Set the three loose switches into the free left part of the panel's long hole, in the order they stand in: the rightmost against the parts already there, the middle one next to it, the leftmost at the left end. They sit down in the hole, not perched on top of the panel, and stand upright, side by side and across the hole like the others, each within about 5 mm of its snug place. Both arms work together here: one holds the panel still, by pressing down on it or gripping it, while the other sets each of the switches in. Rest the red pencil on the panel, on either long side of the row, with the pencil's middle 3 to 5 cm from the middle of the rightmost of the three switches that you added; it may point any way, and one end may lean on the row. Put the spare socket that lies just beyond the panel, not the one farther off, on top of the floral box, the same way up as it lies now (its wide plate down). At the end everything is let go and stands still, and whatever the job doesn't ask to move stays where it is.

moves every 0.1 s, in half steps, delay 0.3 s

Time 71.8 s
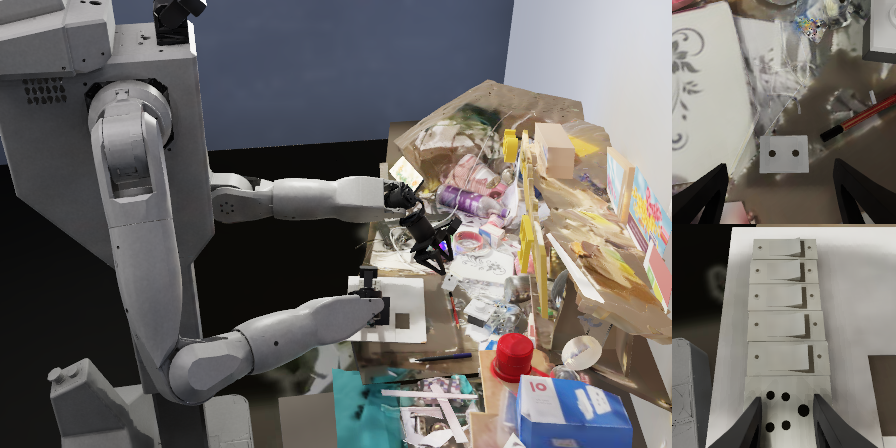C534 R522820620507570571600499492031e429769521 L576815657558577472456500410065e436772670 E500547

R495508505 L501500492e503502509
R493508505 L503500496
R495508505 L501502506
R495508505 L501502504
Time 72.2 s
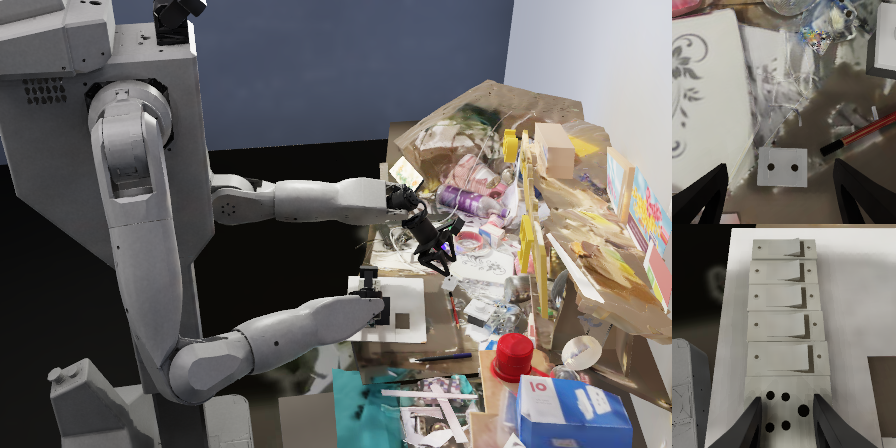C534 R522820620507570571600499492031e429769521 L577815654559575472458499409065e437771668 E500547

R495508505
R495508505
R493510505
R493508505
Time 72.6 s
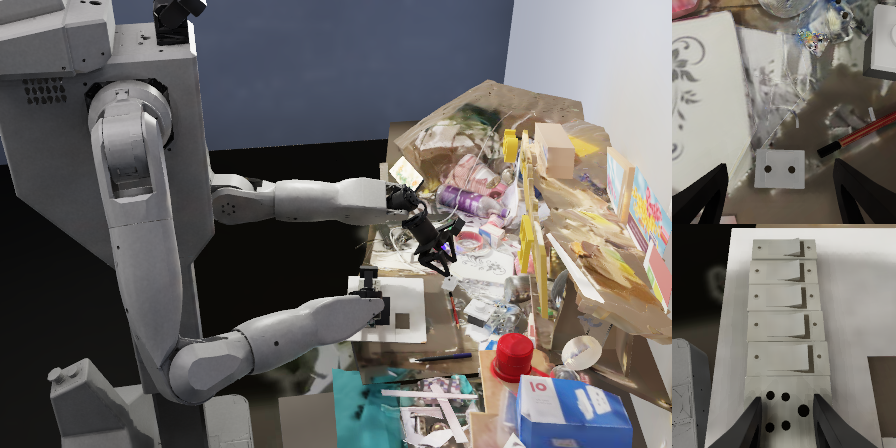C534 R522820620507570571600499492031e429769521 L578815655559576472458499409065e437771668 E500547

R495508505
R493502503 L500504500500502500483
R494494499 L500504500500502500483
R493478503 L502502502502500500491
R494458509
R500466538 L501502496
R505478568 Le500504514
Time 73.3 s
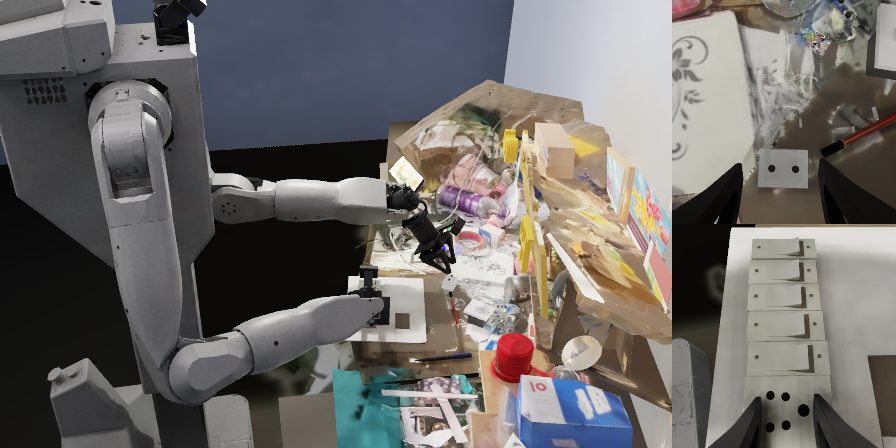C534 R522820620507571570600500491031e430769521 L578815656559576473459499409047e437771669 E500547

R504488572 Le499504516
R504484584506496499500 L499504506
R508486583 L500504510
R510486571
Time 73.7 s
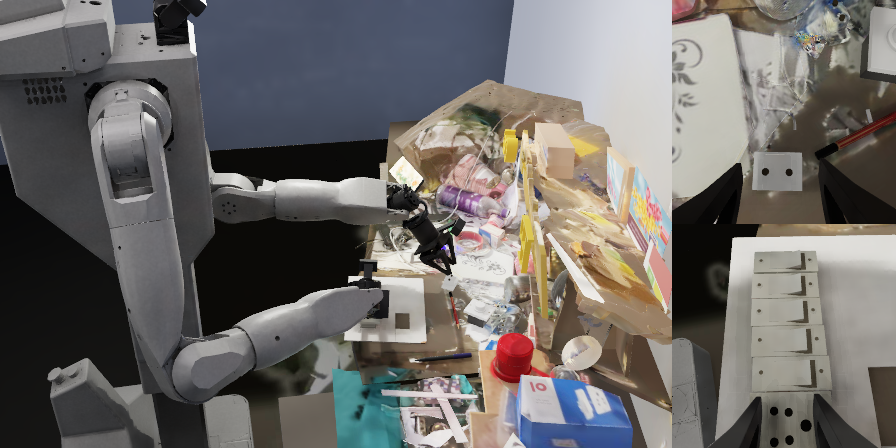C534 R521817628506572570600500491031e432770525 L578814654559576471457499410047e437771670 E500547

R510484575 L505510497
R506486582 L509516497500504500500
R506488572 L509516495e513498520
R504484570 L507514497e507500519
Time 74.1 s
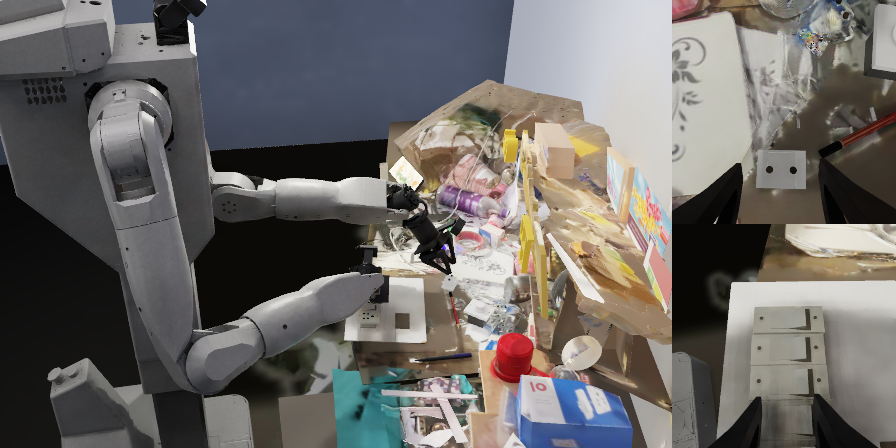C534 R523817640506572569600500491031e436773534 L578816656559576473458500409047e438771671 E500547

R506486560 L503514505
R505490552 L501516504
R504488545 L500514500
R503488539 L500512498
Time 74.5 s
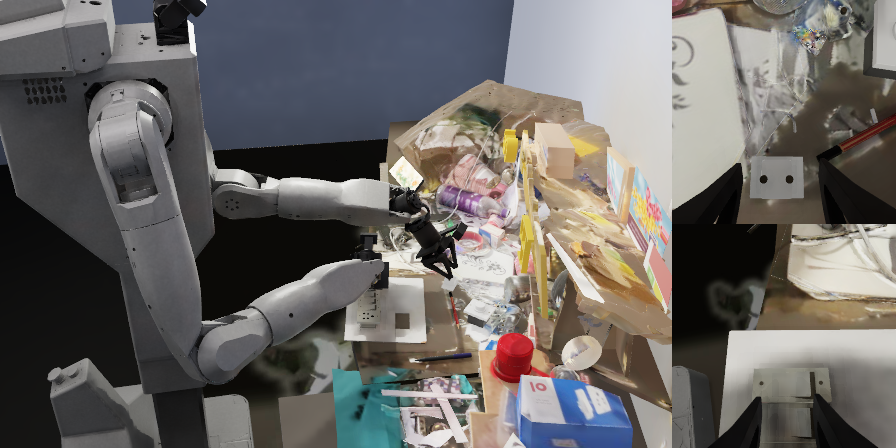C534 R524817650506571570600500492031e438774541 L579818655558576471457499410047e439771673 E500547

R499488530 L500508498
R498492514 L500510498
R498498502 L500510498
R498504498 L500514498e502502514
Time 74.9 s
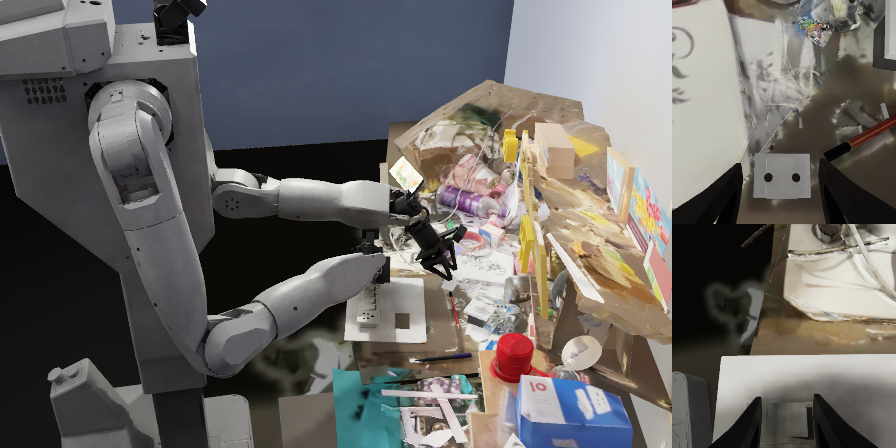C534 R525817656506571570600500491031e440775545 L579820655558577472457500410047e439770673 E500547

R498504498 L501512496e501502516
R497504495 L500514500
R496504497 L501512506
L502508502
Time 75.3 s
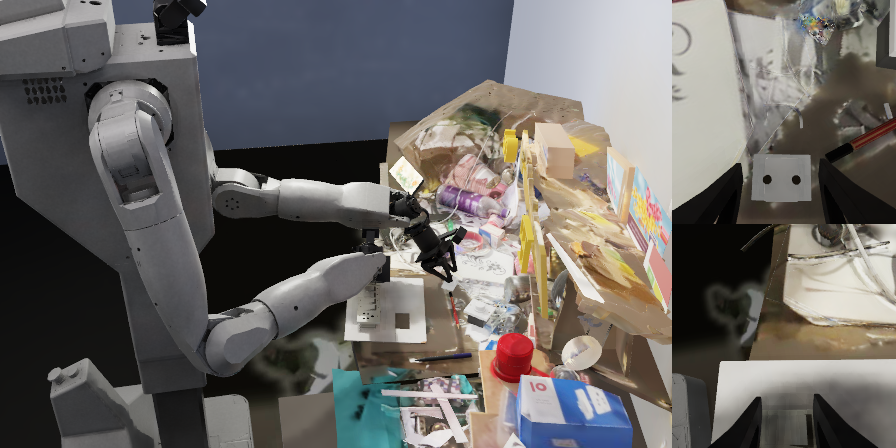C534 R525818655506571570600499491031e440775546 L579821654558576471456499410047e439770673 E500547

R497494506 L502504500
R497490508
R499490508
R499492508
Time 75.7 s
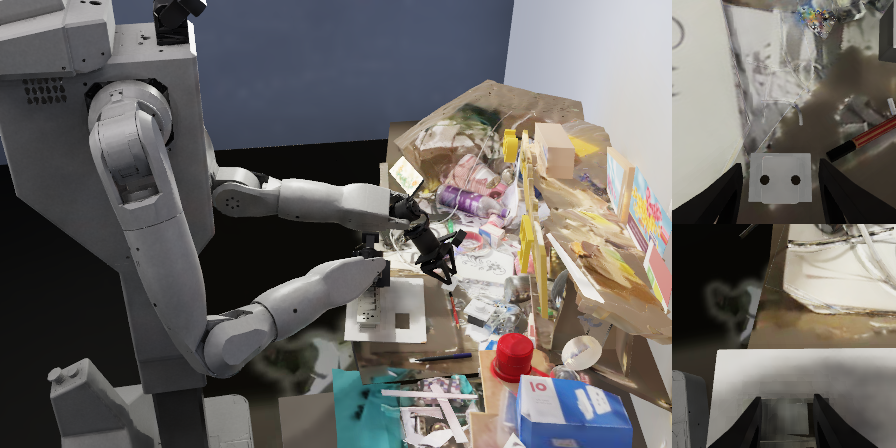C534 R525820654506572570600499492031e439775545 L579823655558577472457499410047e439770675 E500547

R499490508
R499494506
R499496504
hold
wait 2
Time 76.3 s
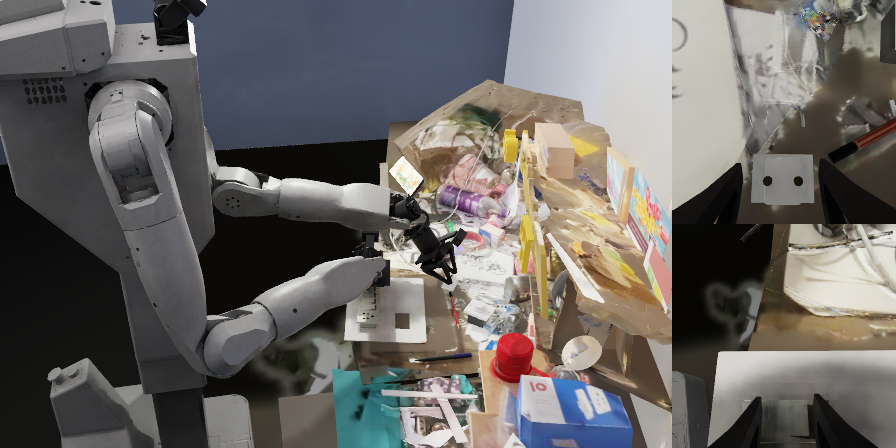C534 R525819654506571570600499492031e439775545 L579823655558576472457499410047e439770675 E500547

hold
L500502498500500500464
L500502498500500500464
L500502500500500500477
L500502500500500500492
L500504498500500500492
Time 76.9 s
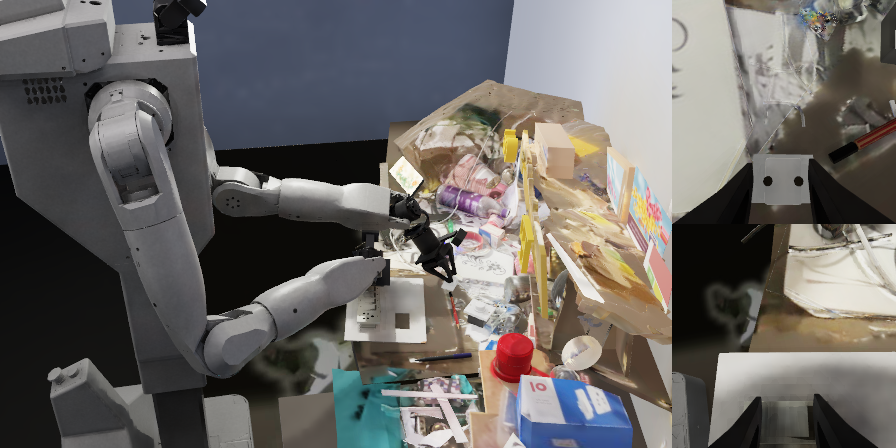C534 R525819654506571570600499492031e439775545 L579823655558576472457499410019e439770675 E500547

L500504498500500500492
L498474498
L497446495
R498506498 L515450509
R499508496 L535466522
R499510492 L545486536
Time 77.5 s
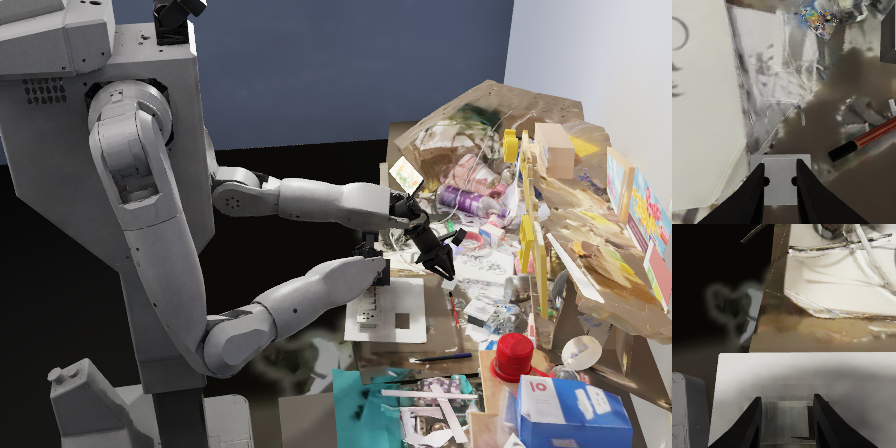C534 R525819654506571570600499492031e439775545 L579817655558576472457499410019e441770676 E500547

R500512490 L546492538
R498514489 L545496534
R497512491 L538500527
R497512493 L531502520
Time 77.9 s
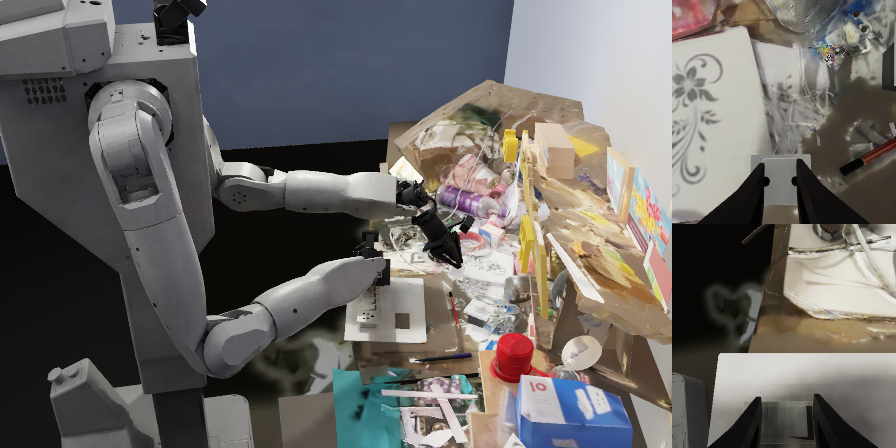C534 R525819654506570571600499492031e439775545 L586814660558577472457500410019e445767677 E500547

R499510494 L516502511
R499510494 L513504508e514492515
R499510494 L511508508e514492515
R499510494 L514508515
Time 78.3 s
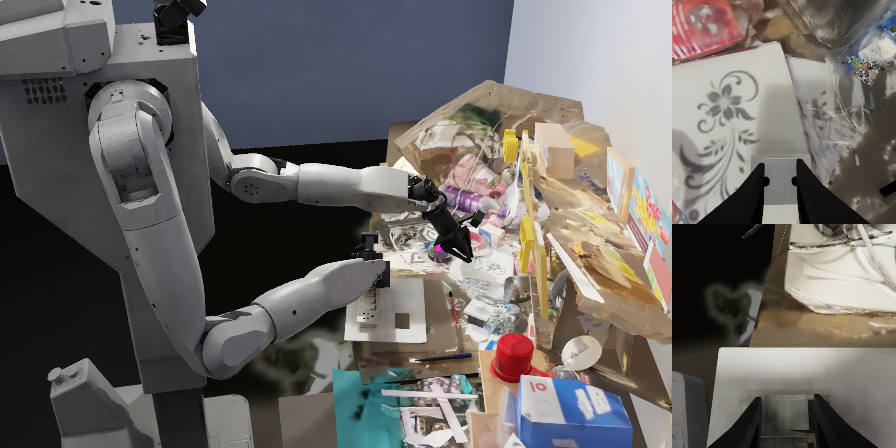C534 R525819653506570571600499492031e439775544 L592814664558577473457500410019e452763679 E500547

R499510496 L515506517
R499510496 L516506513
R499510496 L514506511
R499510496 L513504508
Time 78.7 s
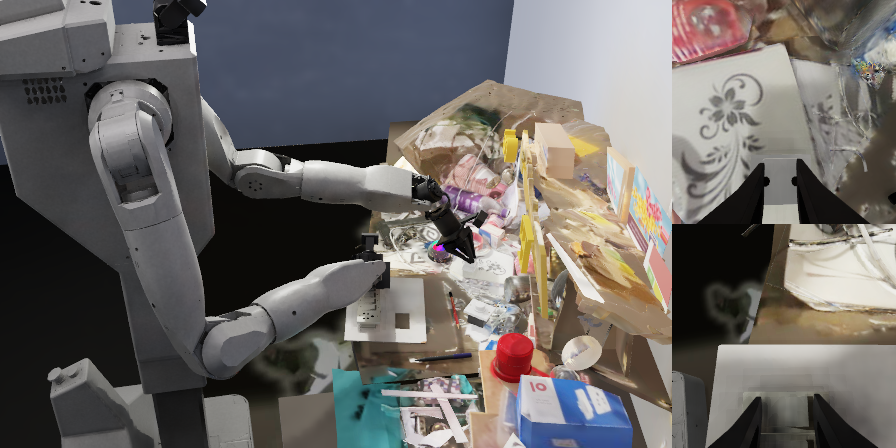C534 R525820653506570571600499492031e439775544 L593815665558576471456499410019e454761681 E500547

R499508496 L508502503
R499508496
R499508496
R499508496
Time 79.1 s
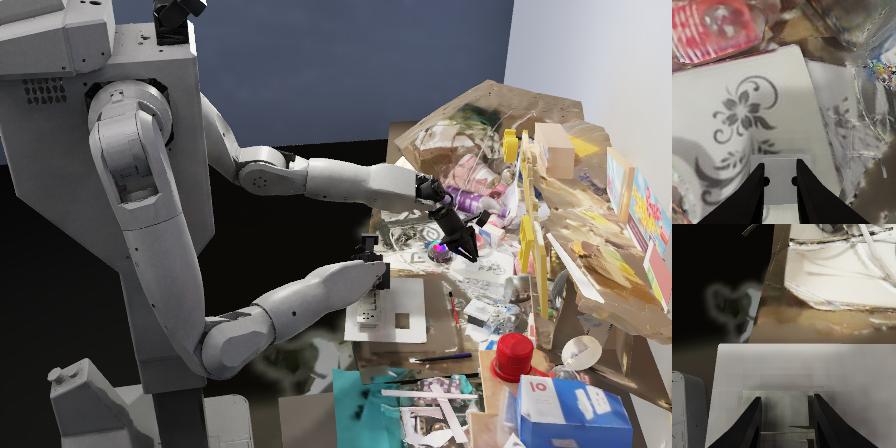C534 R525820653506570571600499492031e439775544 L595816667558577472457500410019e456759681 E500547

R498508498
R498506500
R498506500
R498506500
R500504500
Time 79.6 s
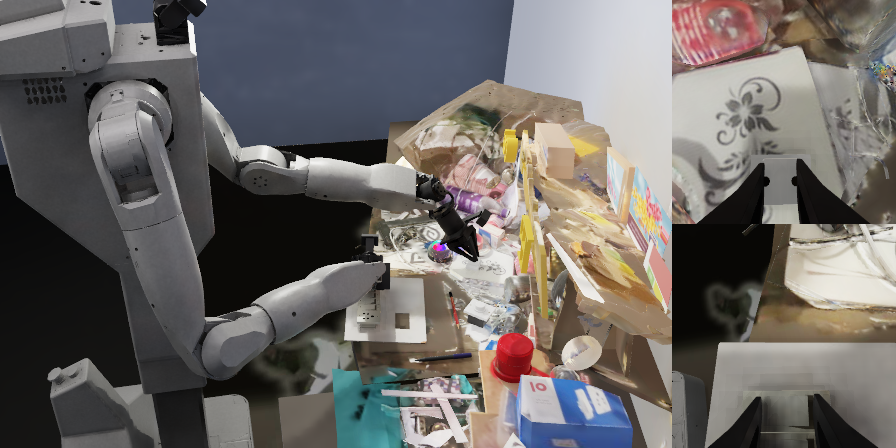C534 R525820652506570571600499492031e439775543 L596816667558576472457500410019e456759681 E500547

hold
R500504498
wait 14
R501494504
R501486508
R523470496490498500500
R545454483484496499500
R551454484487496496500
R567464477483498493500 L500506502
R564484472474496498500 L500508500
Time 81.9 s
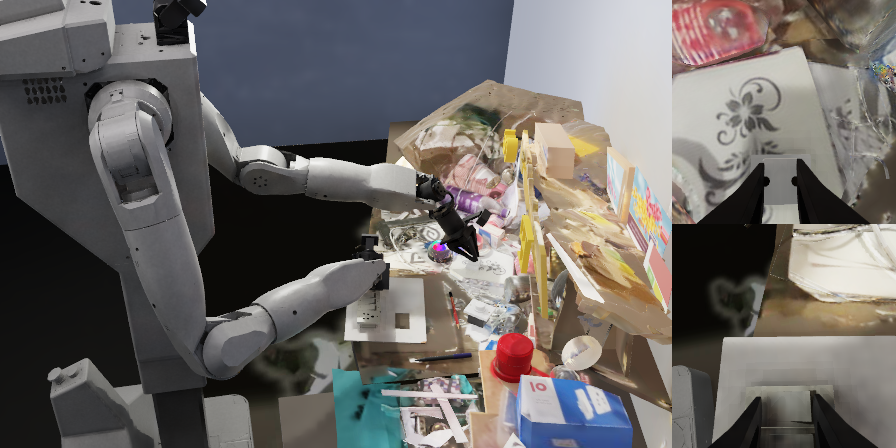C534 R524819651502575566600503494031e442773543 L596816667558576472457500410019e456759681 E500547

R550492478478494500500 L500510500
R565484477478496496500 L500510500
R572482472474496496500 L500508500
R560484480480496497500 L502506500e502500511
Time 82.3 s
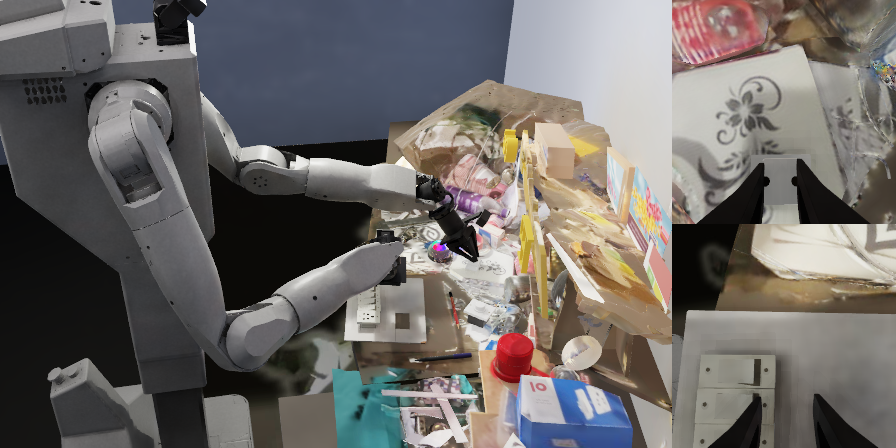C534 R535816645502584554600501496031e455768542 L595817667558577472457500410019e457759681 E500547

R562480480480496497500 L502506500e502500511
R561486478478494498500 L502506500
R552492479478494500500 L501508506
R542482493489498496500 L501506506
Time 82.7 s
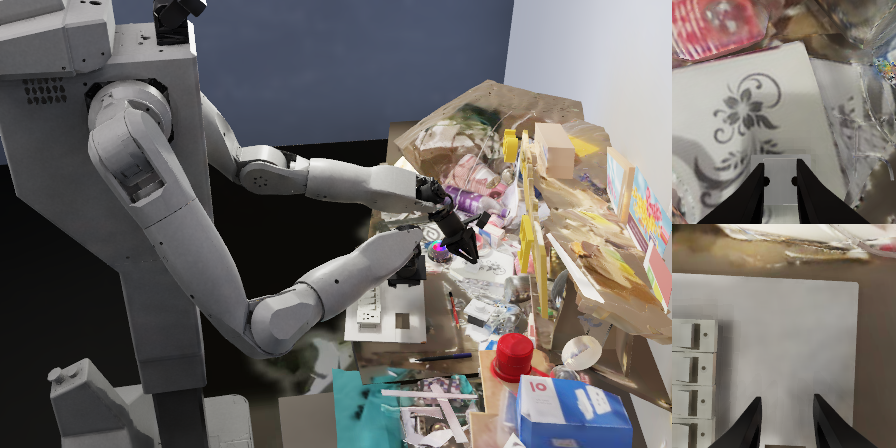C534 R547814639502592540600499498031e466761543 L595818666558576471456499410019e457759681 E500547

R535480498492498497500e521490520 L501504504
R527488498492496499500e519494521 L501504504
R520498501492496501500 L501506504
R518494503492496499500 L500506502
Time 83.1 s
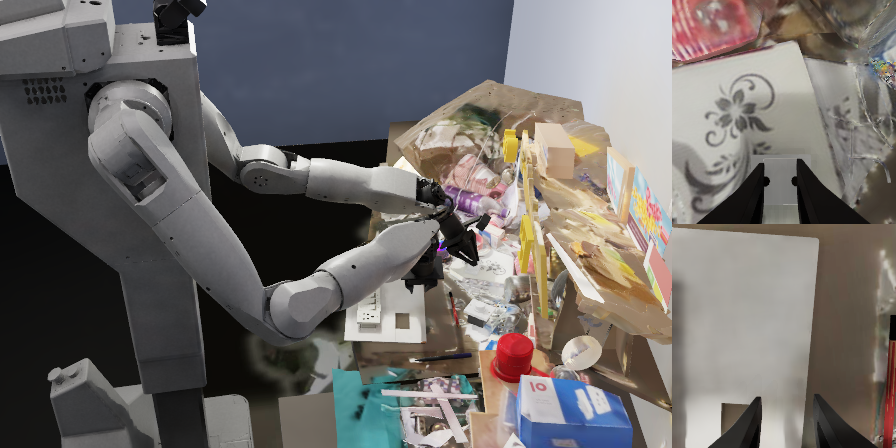C534 R555813633502596528600498500031e474756545 L596818666558576471456499410019e457758682 E500547

R522486504494496497500 L500506502
R522486504496498499500 L500506502
R518490503496498499500 L498508502
R515494505494496499500 L498508502
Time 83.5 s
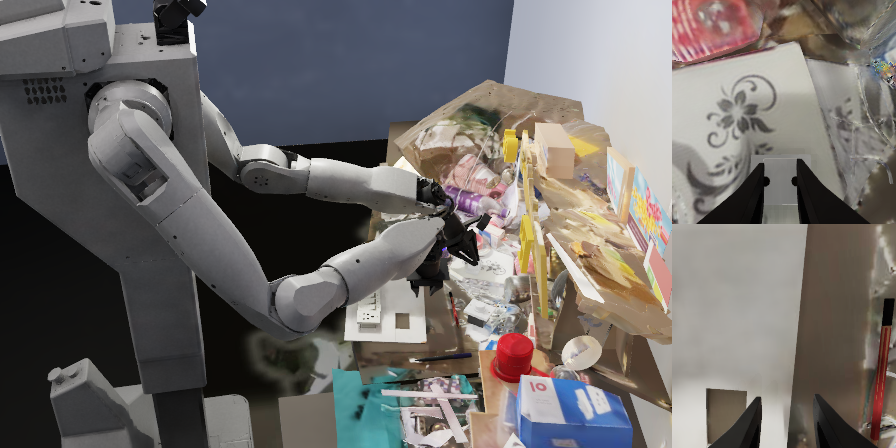C534 R558814631501598521600499501031e477754547 L596818666558576471456499410019e457758682 E500547

R513494506496496499500 L498508502
R510492510e504504515 L500506502e502500511
R504490511e498508512 L500506502e502500511
R500494514 L497508504
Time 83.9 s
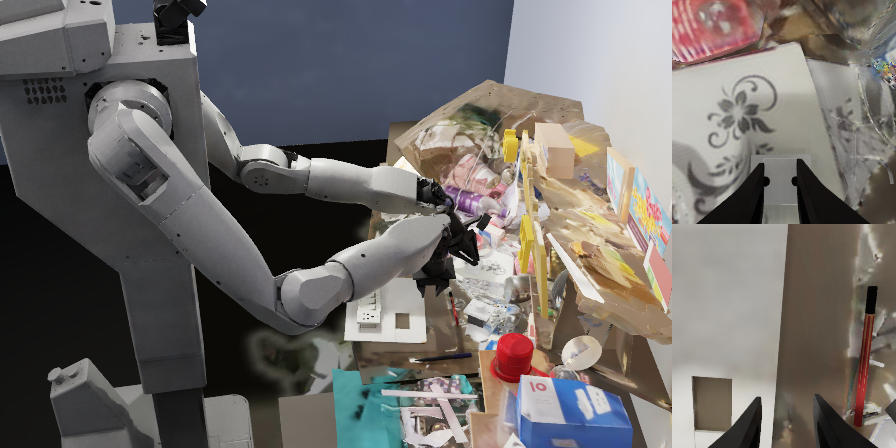C534 R561814629500599516600500501031e479752549 L596818666558576471457499410019e457758682 E500547

R494500511 L500504500
R494500511 L501502496
R498496512 L499502496
R498498510 L498504498
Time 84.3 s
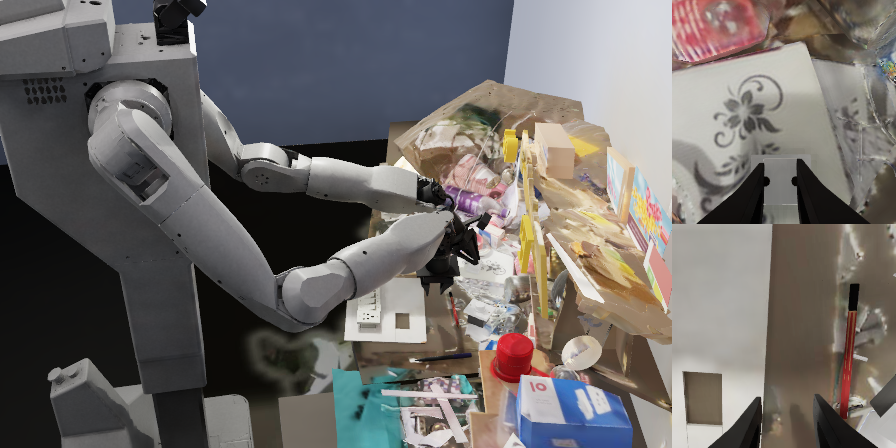C534 R562813629501599517600499501031e480752550 L596819667559576472457500410019e457758683 E500547

R499498506
hold
hold
hold
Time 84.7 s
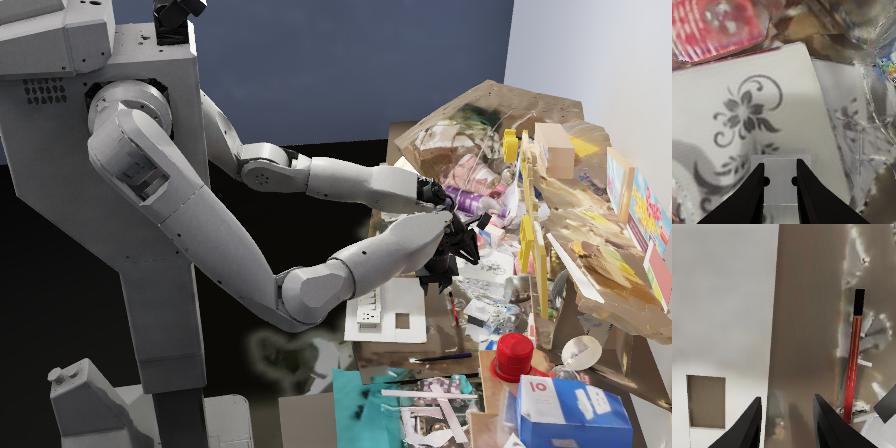C534 R562813630500599517600499502031e480752550 L596819667558576472457500410019e457758683 E500547

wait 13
R500504502
L500502500500502500521
L500502500500502500521
L500502502500500500515
hold
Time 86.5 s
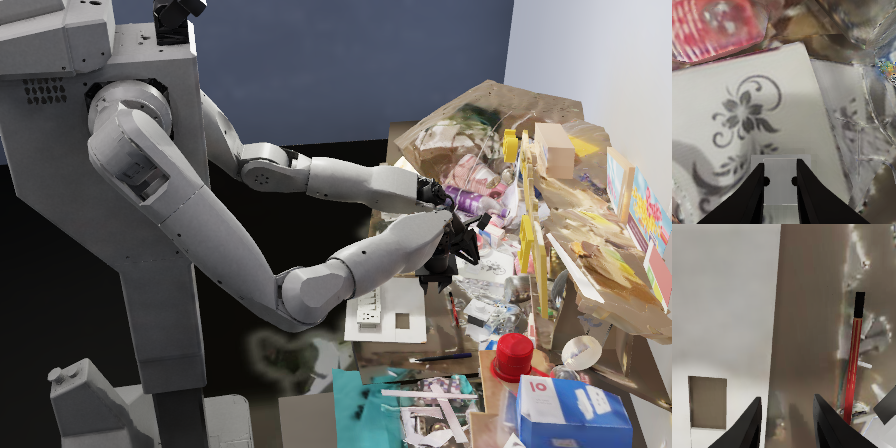C534 R562813630500599517600499502031e480752550 L596819667558576472457500410024e457758683 E500547

hold
hold
hold
L502476500
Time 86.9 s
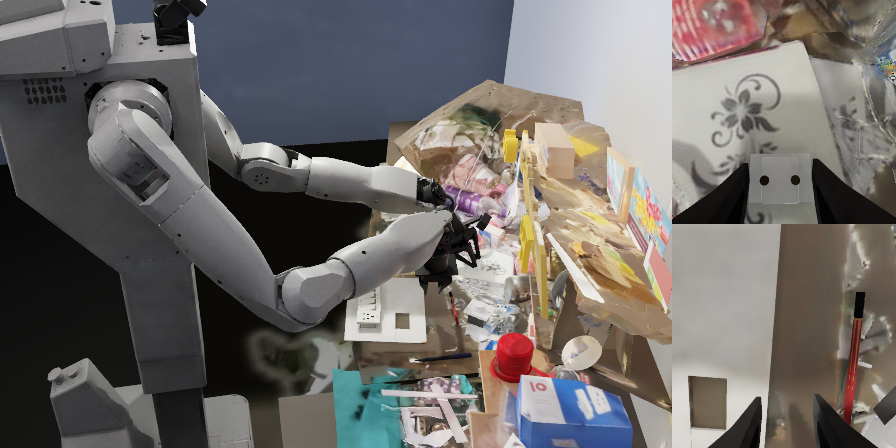C534 R562813630500599517600499502031e480752551 L596819667558576472456500410039e457758684 E500547

L500448500
R520512514 L498436522
R540520529 L496444546
R548520539 L494458560
R533506534 L496476548
R528502527 L496480534
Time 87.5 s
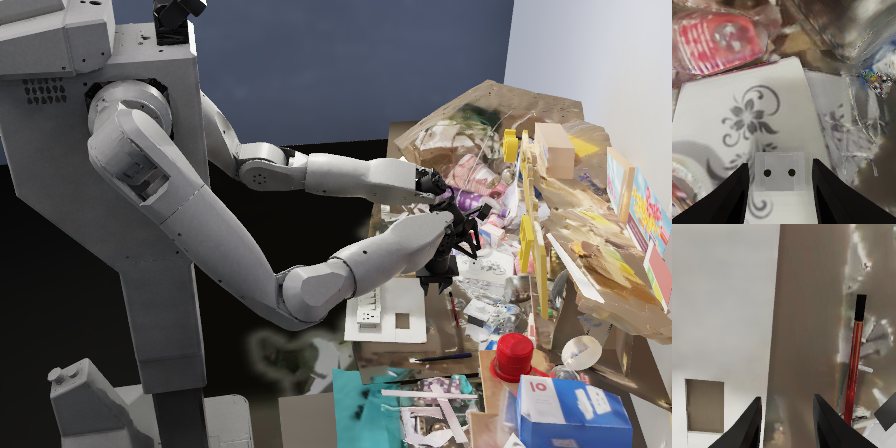C534 R565816632499599517600501502031e481752556 L596807671558576471456500410039e455759688 E500547

R525508519500502498500 L494480523
R526514513 L497478520
R522510512 L497482520
R520506512 L497490520
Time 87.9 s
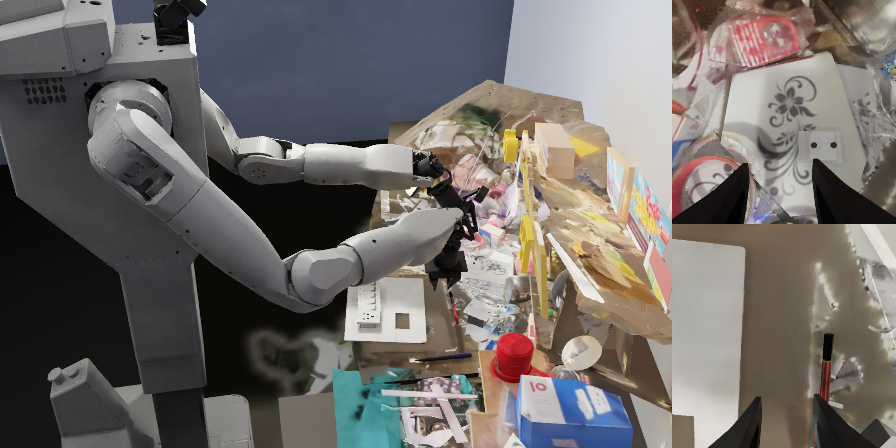C534 R570817639500598518600500502031e484750564 L595803679558576472457501410039e455759693 E500547

R516502513 L497490520
R514502511 L498492512
R513502508e502500525 L498490510
R513504506e502500525 L498492510
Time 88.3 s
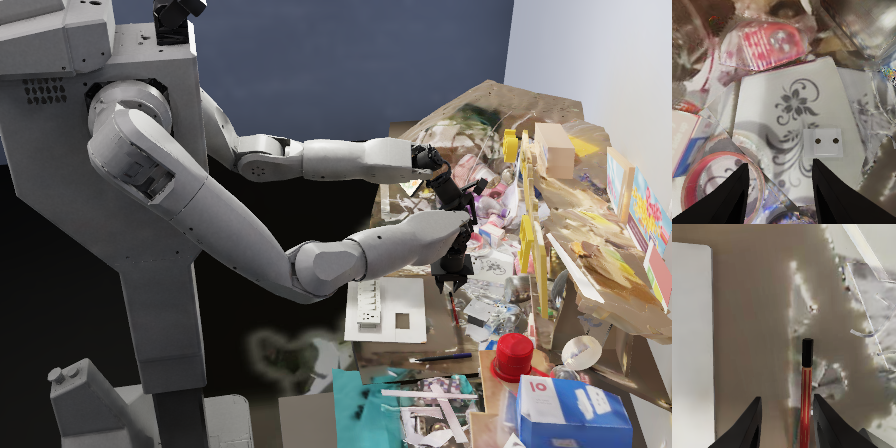C534 R573819640500599517600499502031e486749569 L594800682558576472456501410039e454759696 E500547

R511506508 L498492512
R505508505 L499496508
R502502502
R504498501
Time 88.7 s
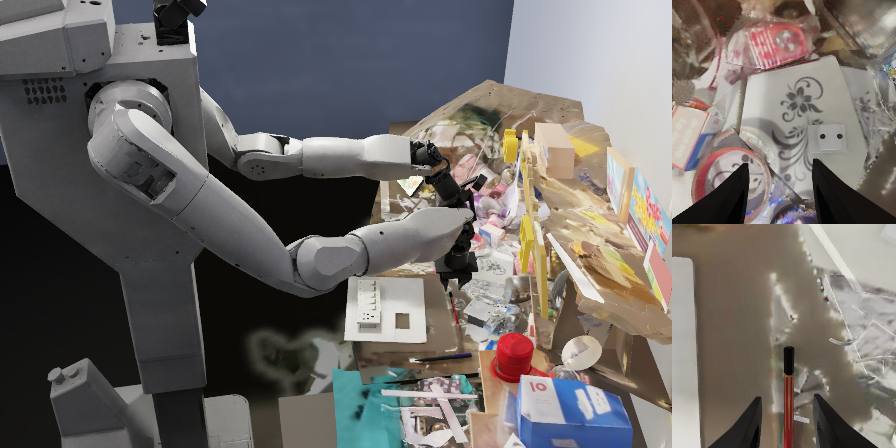C534 R576819641501599517600499502031e486748572 L594799683558576472456500410039e454758697 E500547

R504500499
R505500497
R504500499
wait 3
R500504498
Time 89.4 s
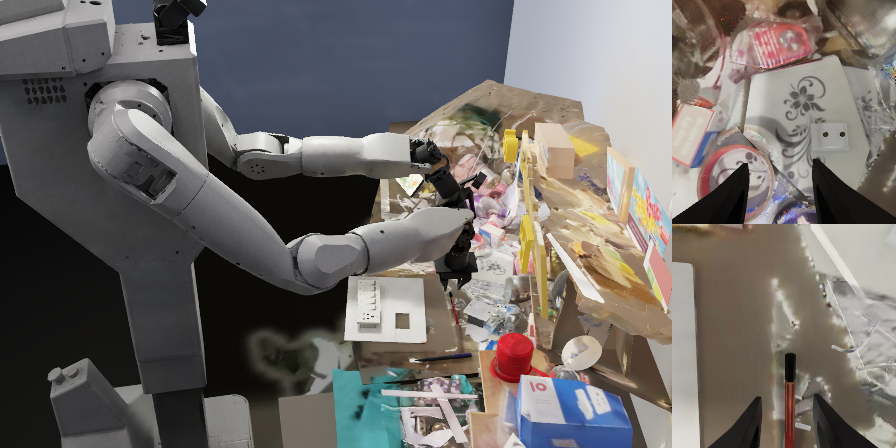C534 R576819641501599517600499502031e486748574 L594798684558576472456500410039e454758697 E500547

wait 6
R502518502500502500495
R501530504500502500495
R499532506
R496524511
R498516510
R497514506
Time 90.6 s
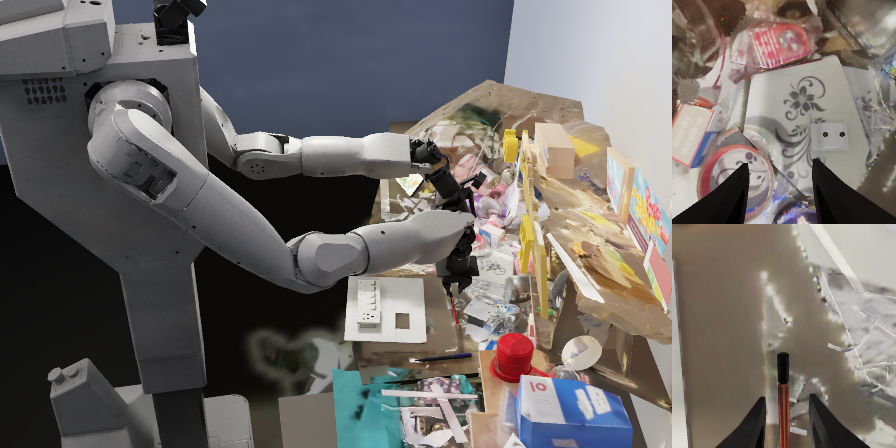C534 R577823641501599516600498500026e486748575 L594798684558576472456500410039e454758697 E500547

R499516504
R498514502
R497514504
R497516504
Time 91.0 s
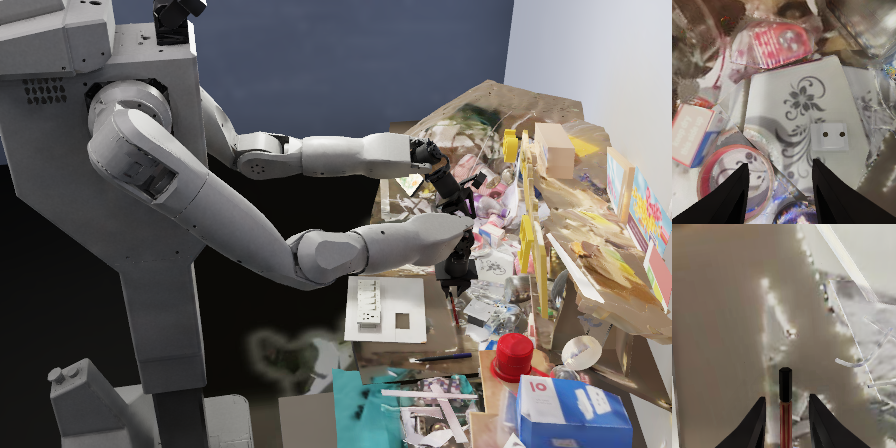C534 R577826641501599516600499500026e486748578 L594798684558576472456500410039e454758697 E500547

R497514506
R497510504
R497508504
R499508504
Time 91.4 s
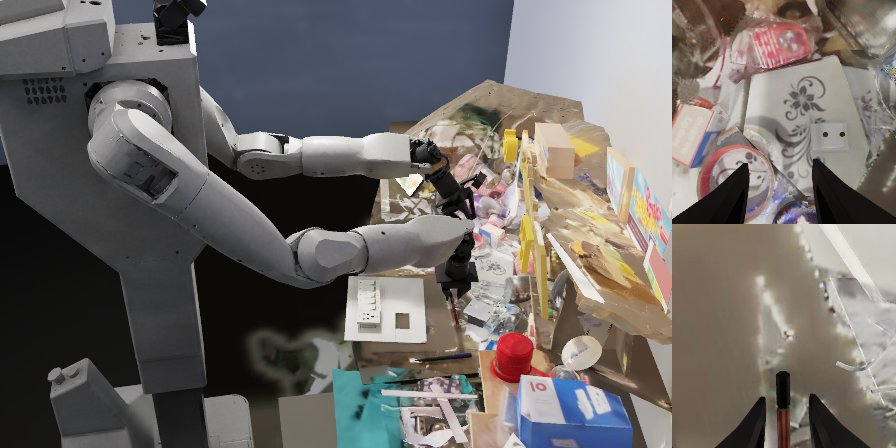C534 R577827641501599516600499500026e486748578 L594798684558576472456500410039e454758697 E500547

R497508504
R499506504
R497506504
R497506504
R497506504
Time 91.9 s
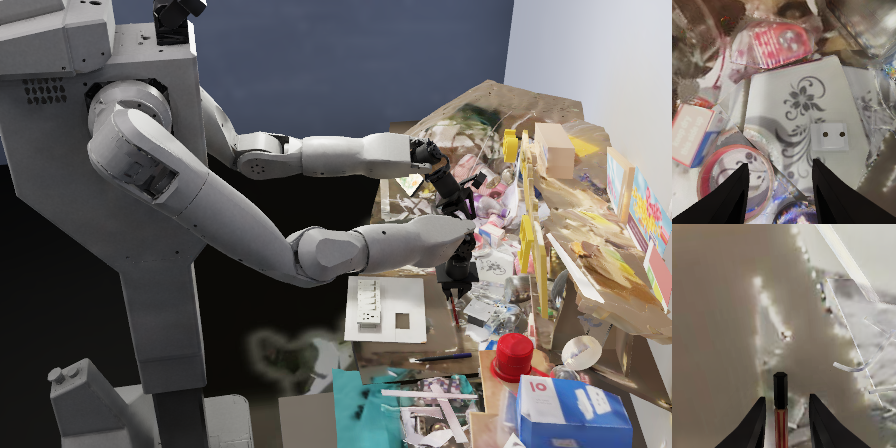C534 R577827642501599517600499500026e486748579 L594798684558576472456500410039e454758697 E500547

R498506502
R497506504
R497506504500498502474
R498506502500498502474
R500500500 B500500500
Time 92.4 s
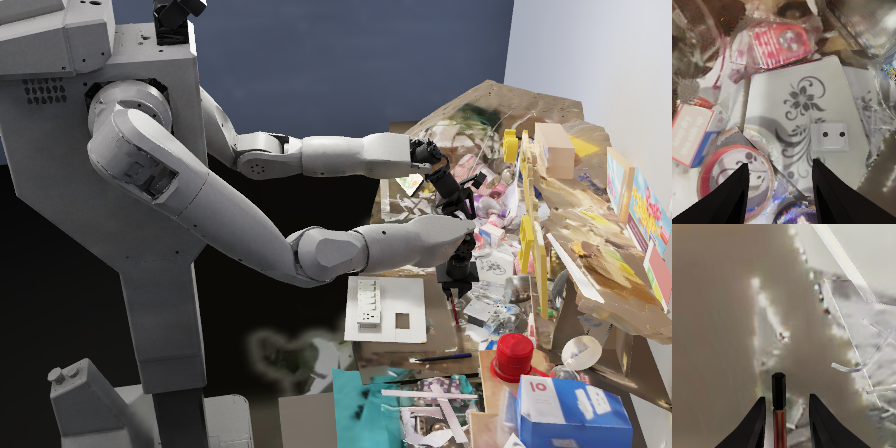C534 R577827642501599517600499500020e486747579 L594798684558576472456500410039e454758697 E500547

R500500500500500500508
R501500496500500500508
R501502496500500500507
R501500496
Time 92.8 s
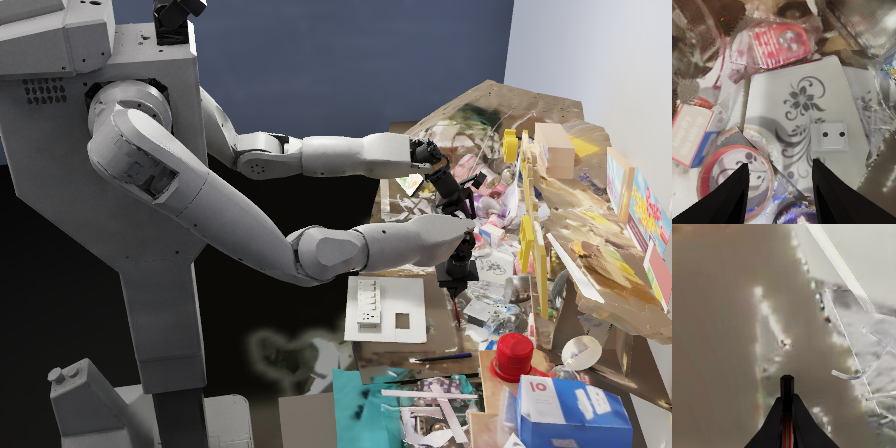C534 R577827643501598518600498501007e486747579 L594798684558576472456500410039e454758697 E500547

hold
R501500496
R501500496
hold
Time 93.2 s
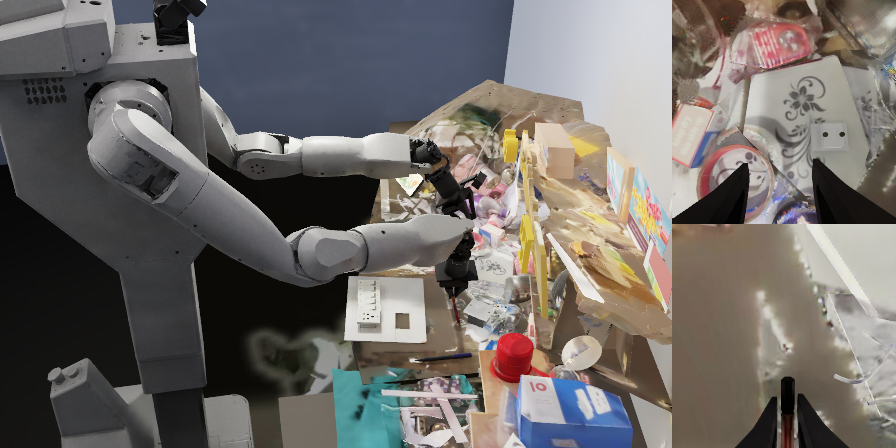C534 R577827643502598518600498502012e486748579 L594798684558576472456500410039e454758697 E500547

R501500496500500500488
R502500498500500500488
R500502498500500502495
R500504500500500502495
R500504500500500500495
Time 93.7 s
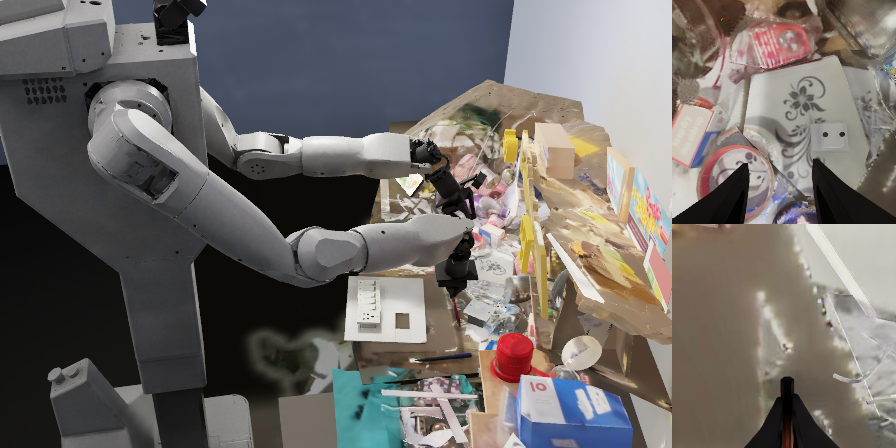C534 R577827643502598518600498502006e486748579 L594798684558576472456500410039e454758697 E500547

R500486500
R500466500
R472464507499502506495
R446474509500504514495
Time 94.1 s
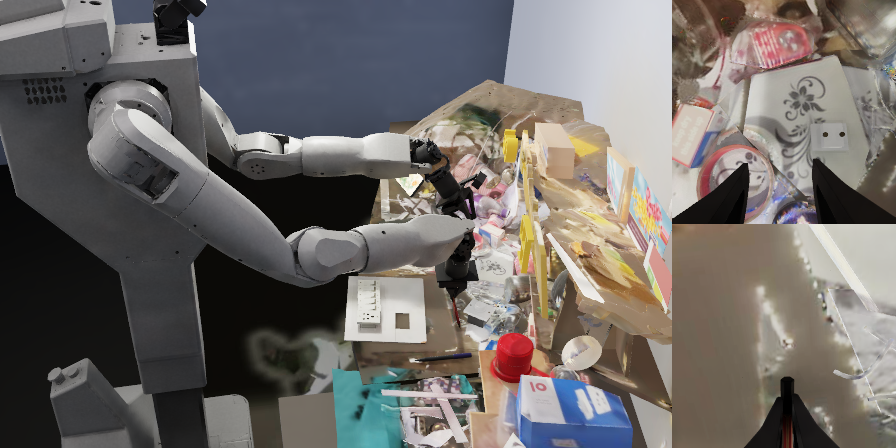C534 R577826643501598518600499501006e486748578 L594798684558576472456500410039e454758697 E500547

R439484514499504516495
R431502513499504516495
R427506514501504518495
R429506514501504516495
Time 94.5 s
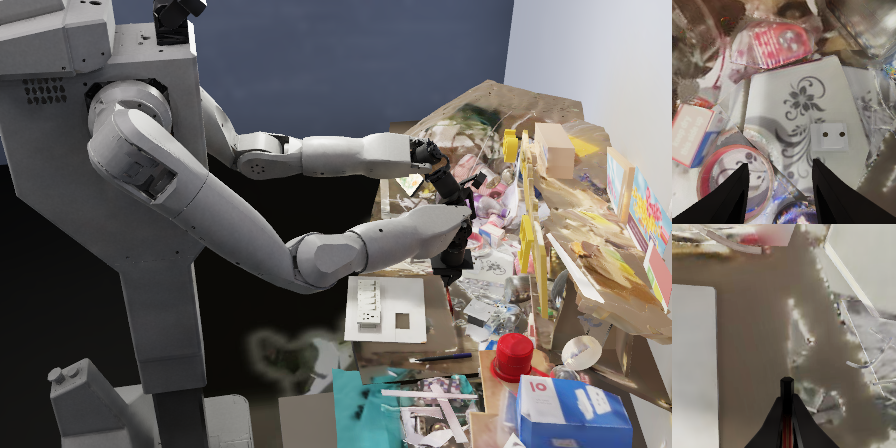C534 R570818645495598518600506499006e485749574 L594798684558576472456500410039e454758697 E500547

R431508515499504516495
R428506516501504516495
R435504515501502516495
R458506509500502510495
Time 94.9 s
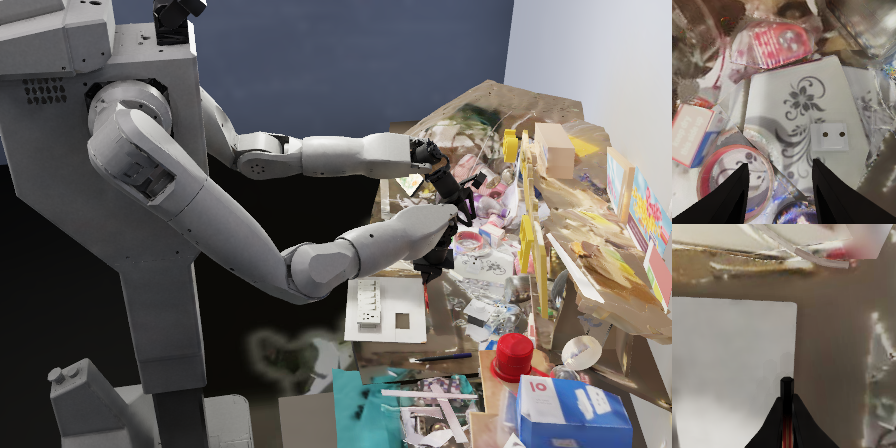C534 R556819648484597518598517496006e482753570 L594798684558576472456500410039e454758697 E500547

R468510507499502508495
R468510507501502508495
R468510509501502508495
R470512507501502508495
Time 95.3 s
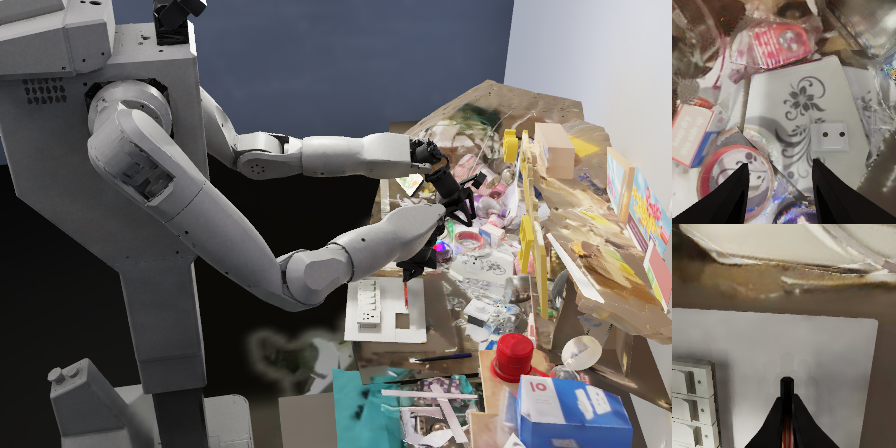C534 R546819650476595519596526494006e479756569 L594798684558576472456500410039e454758697 E500547

R477510506501500506495
R479508506
R481506507499500504495
R481508505499502506495
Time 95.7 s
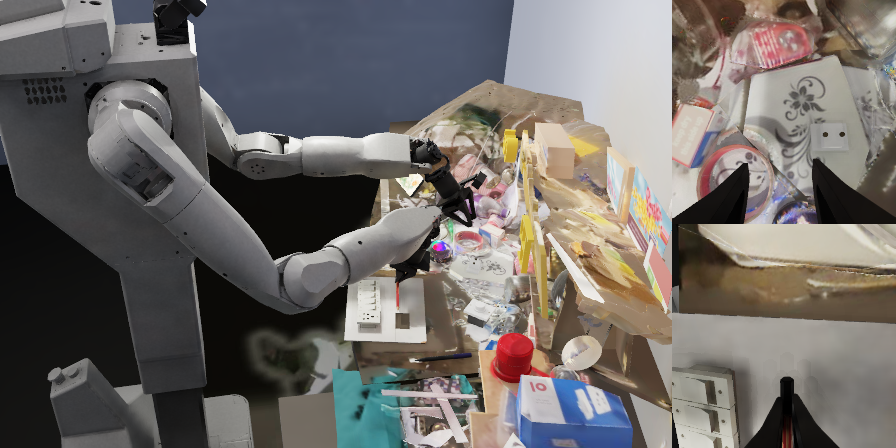C534 R541821651472594519595530493006e478757568 L594798684558576472456500410039e454758697 E500547

R483508505
R487506506
R489506504
R495504503
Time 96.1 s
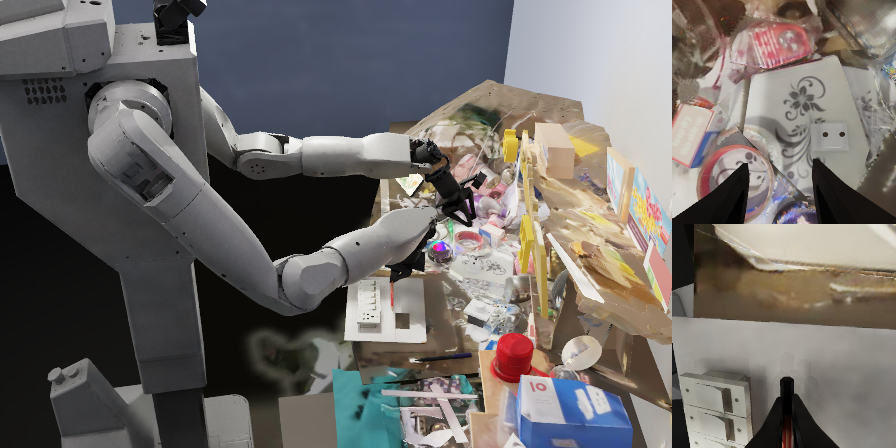C534 R538821652470594519594532492006e477757568 L594798684558576472456500410039e454758697 E500547

R498502502
hold
hold
hold
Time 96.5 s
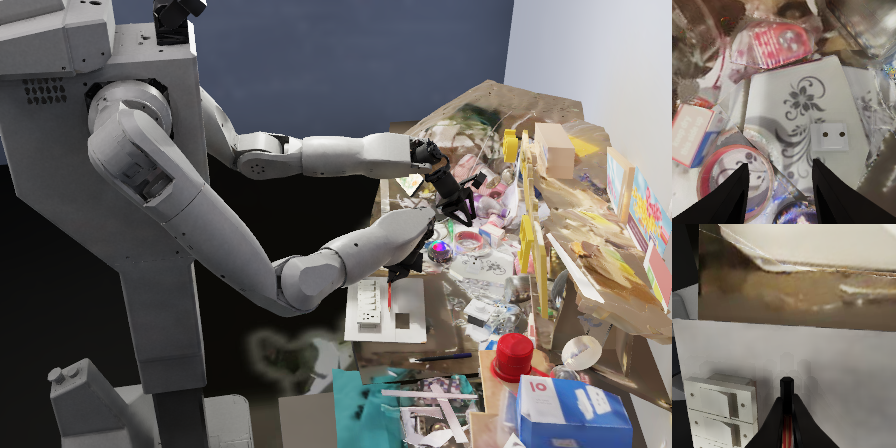C534 R537822653470593519594532492006e476758568 L594798684558576472456500410039e454758697 E500547

R498504502
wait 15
R496510497502500502495
R495516495
R493518495
R497514495
R498512498
R502512500
R500512500
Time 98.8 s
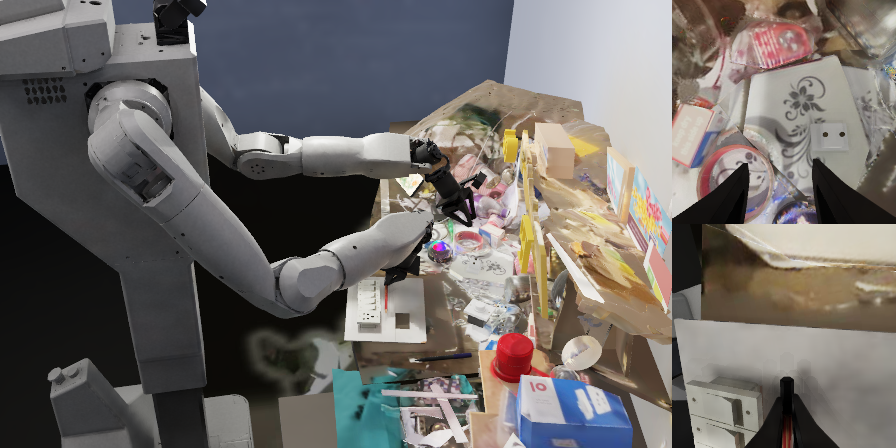C534 R535824652468593519594534492006e475759568 L594798684558576472456500410039e454758697 E500547

R500512500
R500508500
R502504500
R504504501
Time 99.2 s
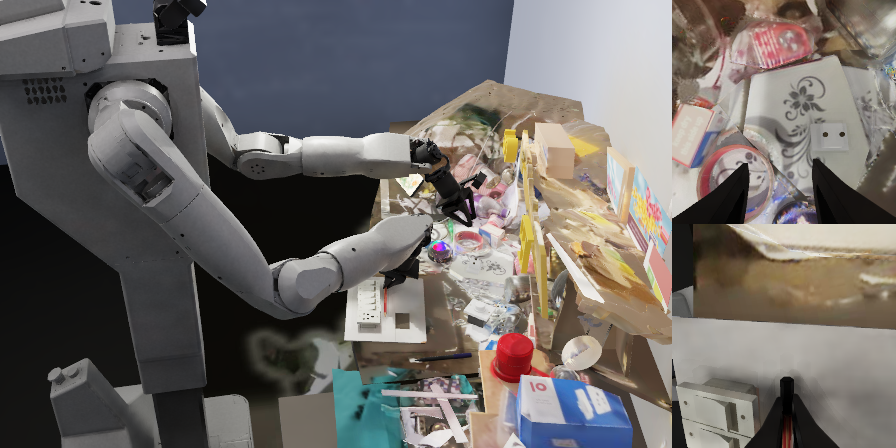C534 R535826651468593519594534492006e474759568 L594798684558576472456500410039e454758697 E500547

R504504501
R504504501
R502504500
hold
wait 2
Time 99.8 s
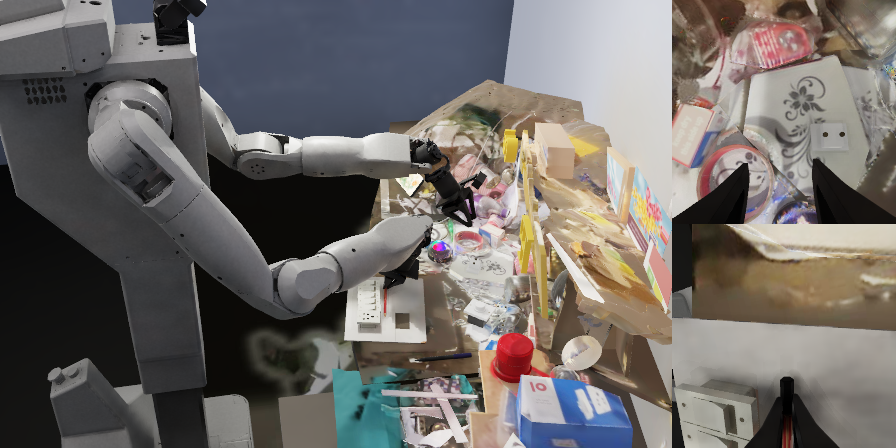C534 R535826652468593520594534492006e474760568 L594798684558576472456500410039e454758697 E500547

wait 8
R500502500500500500514
R500502500500500500508
R500502500500500500506
hold
hold
hold
